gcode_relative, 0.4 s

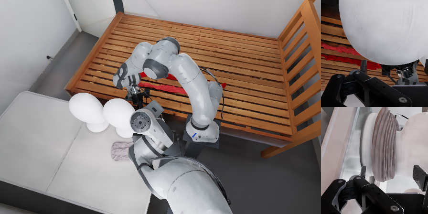R 357 -263 275, -60 75 -28, -17 22 96, 72. L 289 -165 506, 14 -49 -86, 96 28 0, 87. Camera 117 213 1290, 13 -50 -86, -97 -26 0

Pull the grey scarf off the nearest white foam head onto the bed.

T1 G91 G1 X-22.7 Y27.9 Z-11.6 A-0.5 B-0.2 C-0.3 S64.8
T2 G91 G1 X-1.2 Y0.7 Z-20.7 A0.1 B0.0 C-0.1 S87.1
